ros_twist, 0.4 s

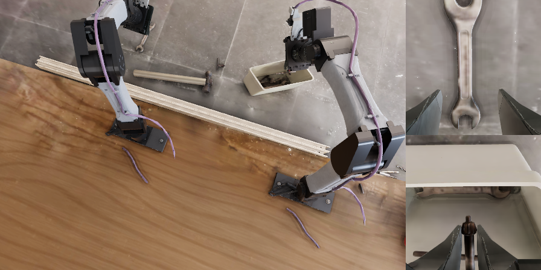R 358 -102 155, 40 26 -88, 51 -86 -2, 11. L 377 449 43, 49 -1 -87, -2 -100 0, 43. Camera -110 22 920, 20 7 -98, 34 -94 0

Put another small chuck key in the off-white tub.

right_twist: {linear: {x: 0.000, y: -0.004, z: -0.001}, angular: {x: 0.00, y: 0.00, z: 0.00}}
right_gripper: {position: 0.000}
left_twist: {linear: {x: 0.000, y: 0.000, z: 0.000}, angular: {x: 0.00, y: 0.00, z: 0.00}}
left_gripper: {position: 0.043}
